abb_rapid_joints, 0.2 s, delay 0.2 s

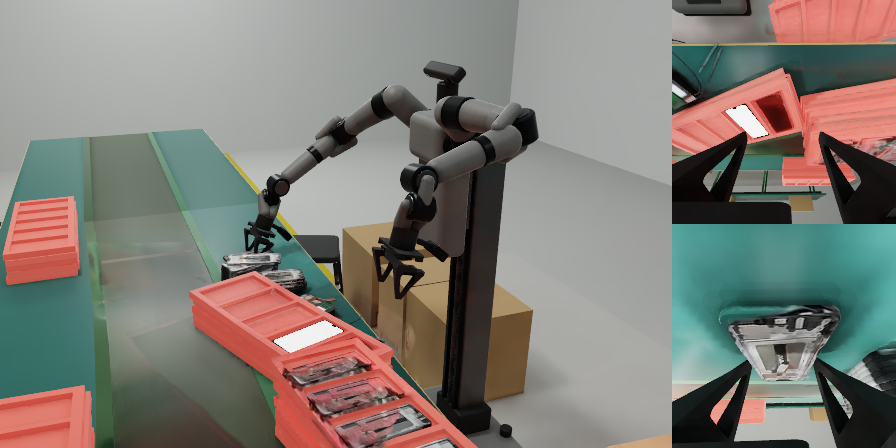R joints -39 52 -56 -69 -112 -32 1, 480 -366 18, 41 4 -91, -12 99 -1, 76. L joints -50 92 -48 -99 -97 -59 8, 368 467 249, 25 0 -97, 2 100 1, 89. Camera 929 1630 860, -33 -88 -34, -94 35 0
T_ROB_R: MoveAbsJ [-38.9,51.5,-55.5,-68.8,-111.6,-31.9,1.2], vmax, fine, tool0;
T_ROB_R: g_MoveTo 75.9;
T_ROB_L: MoveAbsJ [-49.7,92.0,-48.4,-99.2,-96.8,-58.7,8.1], vmax, fine, tool0;
T_ROB_L: g_MoveTo 89.0;

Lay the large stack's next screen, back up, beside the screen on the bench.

T_ROB_R: MoveAbsJ [-38.8,50.9,-55.3,-68.2,-112.3,-31.8,2.2], vmax, fine, tool0;
T_ROB_R: g_MoveTo 89.7;
